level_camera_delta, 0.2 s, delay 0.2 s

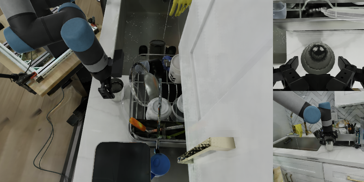R -93 615 337, 21 98 -1, -6 0 -100, 85. Camera 951, 0 89 46, 100 1 0

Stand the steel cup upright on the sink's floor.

R504513501500500500500
